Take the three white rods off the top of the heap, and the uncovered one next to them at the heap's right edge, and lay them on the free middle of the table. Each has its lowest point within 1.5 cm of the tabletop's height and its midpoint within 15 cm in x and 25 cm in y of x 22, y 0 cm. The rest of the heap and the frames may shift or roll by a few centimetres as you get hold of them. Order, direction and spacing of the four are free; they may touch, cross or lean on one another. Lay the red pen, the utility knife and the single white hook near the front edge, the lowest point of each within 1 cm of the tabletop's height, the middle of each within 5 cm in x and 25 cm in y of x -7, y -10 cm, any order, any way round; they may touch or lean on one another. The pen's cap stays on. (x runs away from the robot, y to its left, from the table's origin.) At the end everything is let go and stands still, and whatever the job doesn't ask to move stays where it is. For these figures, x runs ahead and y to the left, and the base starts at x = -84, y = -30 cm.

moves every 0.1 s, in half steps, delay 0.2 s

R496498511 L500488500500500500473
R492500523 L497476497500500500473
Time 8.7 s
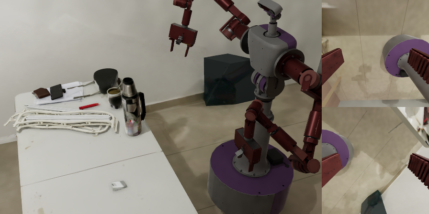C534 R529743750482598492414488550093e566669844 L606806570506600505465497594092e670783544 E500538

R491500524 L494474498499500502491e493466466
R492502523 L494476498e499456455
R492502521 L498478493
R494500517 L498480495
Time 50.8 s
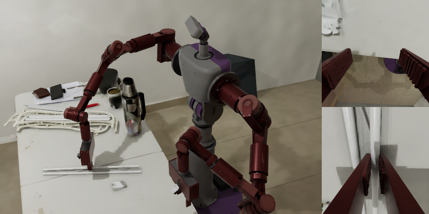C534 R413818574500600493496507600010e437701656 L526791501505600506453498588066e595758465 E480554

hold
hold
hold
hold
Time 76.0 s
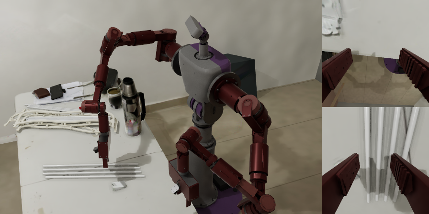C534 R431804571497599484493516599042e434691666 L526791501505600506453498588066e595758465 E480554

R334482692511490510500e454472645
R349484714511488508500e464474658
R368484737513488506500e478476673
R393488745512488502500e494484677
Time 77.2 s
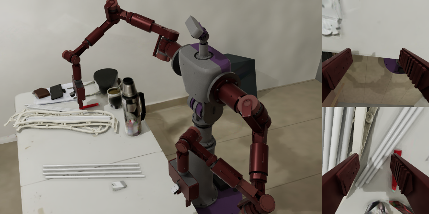C534 R381804699496600501462497592042e434685759 L526791501505600506453497588066e594758465 E480554

R520510541e523508536
R508504515e508504513
hold
hold
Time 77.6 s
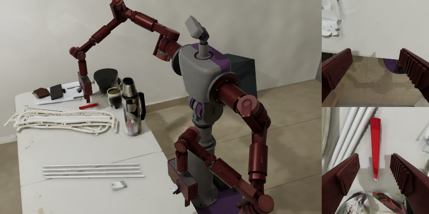C534 R387807713500600500459500591042e442688772 L525791501505600506453497588066e593758465 E480554

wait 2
R500512500
R500524500
R502528502
R502528502
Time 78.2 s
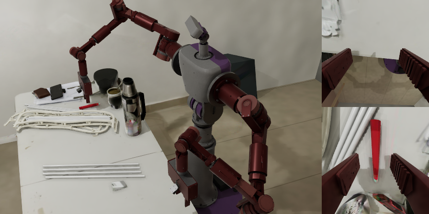C534 R387808713499600499459500591042e442688772 L525791501505600506453497588066e593758465 E480554

R500524500
R500520500
R500520500
R500518500
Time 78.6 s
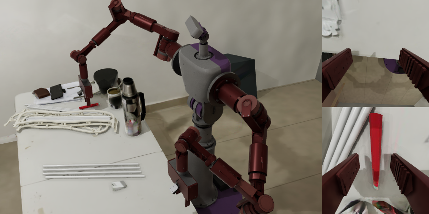C534 R387813713499600499459500591042e440690771 L525791501505600506453497588066e594758465 E480554

R502518500
R502518500
R500518500
R500510500500498500460
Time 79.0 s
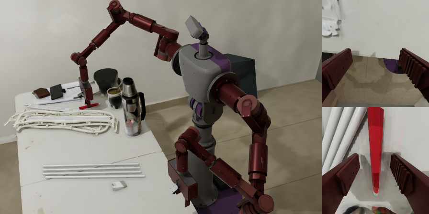C534 R387817713499600499459500591042e439691770 L525791501505600506453497588066e594758465 E480554

R500504500500498500460
R500500500500500500479
R500500498500500500485
R500500500500500500485
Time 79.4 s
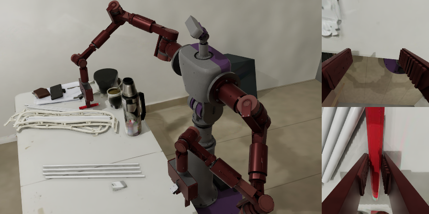C534 R387818713499600499458500591016e439691769 L525791501505600506453497588066e594758465 E480554

R500500500500500500485
R500488500
R500476500
R500472500
R498472498
R498482500
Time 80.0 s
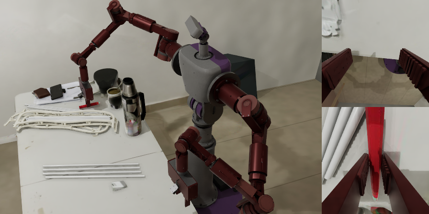C534 R387816714499600500458500591016e439691770 L525791501505600506453497588066e594758465 E480554

R500482500
R500476500
R498472498
R500472498
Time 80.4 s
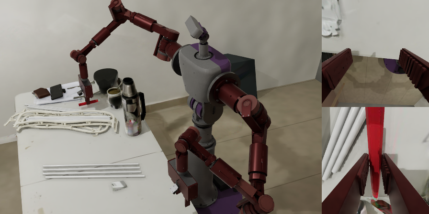C534 R387811714499600500458500591016e441689771 L525791501505600506453497588066e594758465 E480554

R500480500
R498492500
hold
hold
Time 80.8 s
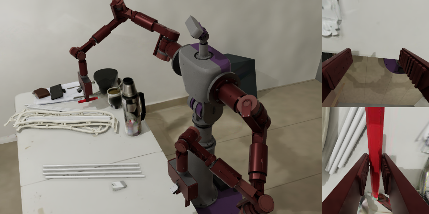C534 R387807714499600500458500591016e442688772 L525791501505600506453497588066e594758465 E480554

hold
R499498490e495498493
R495492465502492500490e482494473
R490484428504484503490e465488447
R491480390505478505490e453482421
R500478355507472505490e444480393
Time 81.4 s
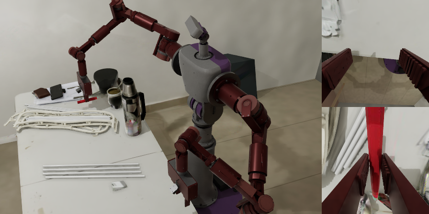C534 R386805708498600501455499589016e440687767 L525791501505600506453497588066e593758465 E480554

R516482327507468505490e441482371
R542486300505462505490e446488349
R573492282505458505490e455494332
R604502278504458503490e469502322
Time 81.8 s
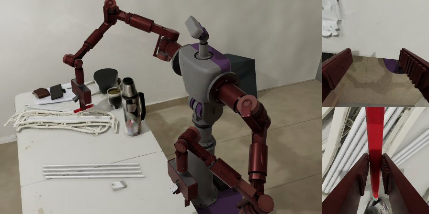C534 R388800676494600504437493578016e429683744 L525791501505600506453498588066e593758465 E480554

R643510274502454500490e484512310
R674514286500454498490e504518311
R699516304501454496490e522526315
R713516336499458494490e538530330
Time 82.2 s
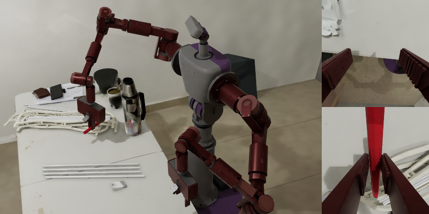C534 R412800629491600504416491554016e424684707 L525791501505600506453498588066e594758465 E480554

R723514364497460492490e550532348
R715510395499464492490e557532367
R701508422499468492490e561530384
R667506447499474494490e555524411
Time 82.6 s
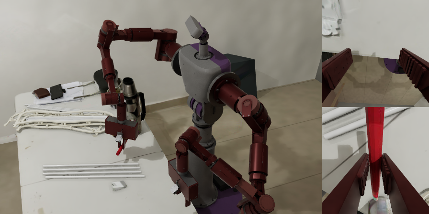C534 R458803595495600501403495526016e431690672 L525791501505600506453498588066e594758465 E480554

R626502468499482496490e543518438
R575500485499490496490e525510465
R527500496e510504489
R504500501
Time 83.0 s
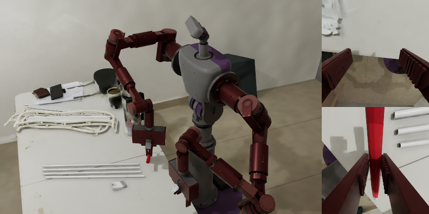C534 R489804584499600499400499509016e441694654 L526791501505600506453498588066e595758465 E480554

hold
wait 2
R498530498e503518492
R500582498e505548482
R502592502e505556482
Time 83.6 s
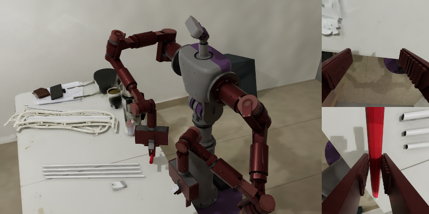C534 R491804584500600499400500508016e442695653 L526791501505600506453498588066e595758465 E480554

R503548505e503530490
R502510500
R502500500
R500500500
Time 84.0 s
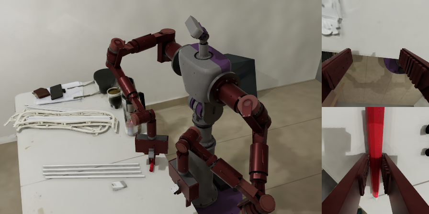C534 R491818585500600500400500508016e442703651 L526791501505600506453498588066e595758465 E480554

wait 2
R500500500500500500520
R500500500500500500520
R500500500500500500510
hold
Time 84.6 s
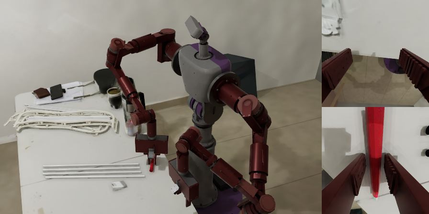C534 R491818584500600500400500508030e442703651 L526791501505600506453498588066e595758465 E480554

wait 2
R500488500
R500476500
R500472500500500500511
R500472500500500500511e490508511
